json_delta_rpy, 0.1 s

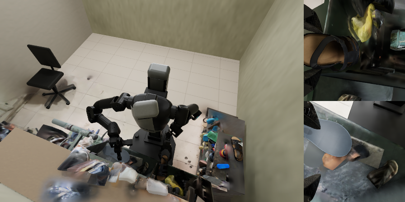R 286 -201 160, 11 9 -99, 92 36 14, 92. L 198 180 22, 85 5 -52, 6 -100 1, 73. Camera 607 169 1533, -57 -16 -81, -26 96 0

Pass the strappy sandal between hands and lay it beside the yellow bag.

{"left": {"position": {"x": 1.7, "y": -0.6, "z": -4.5}, "rotation": {"roll": 0.0, "pitch": 0.7, "yaw": 0.1}, "grip": 0.55}}
